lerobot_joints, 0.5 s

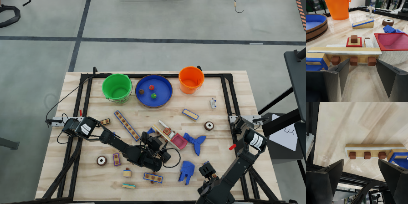R joints 54 125 92 -81 -10 21, -268 -291 52, 21 -37 -91, 87 50 0, 62. L joints -23 130 75 1 -58 -48, -61 -34 35, 65 -63 -43, -70 -71 -2, 45. Camera -297 9 1021, 43 1 -90, -1 -100 -2
{"right_j1.pos": 53.7, "right_j2.pos": 124.9, "right_j3.pos": 92.5, "right_j4.pos": -80.9, "right_j5.pos": -10.1, "right_j6.pos": 20.8, "right_grip.pos": 78, "left_j1.pos": -23.4, "left_j2.pos": 130.4, "left_j3.pos": 75.2, "left_j4.pos": 1.3, "left_j5.pos": -58.4, "left_j6.pos": -48.0, "left_grip.pos": 57}

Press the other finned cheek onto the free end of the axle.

{"right_j1.pos": 54.3, "right_j2.pos": 124.5, "right_j3.pos": 88.0, "right_j4.pos": -76.6, "right_j5.pos": -10.2, "right_j6.pos": 21.6, "right_grip.pos": 79, "left_j1.pos": -23.4, "left_j2.pos": 130.4, "left_j3.pos": 75.2, "left_j4.pos": 1.3, "left_j5.pos": -58.4, "left_j6.pos": -48.0, "left_grip.pos": 36}
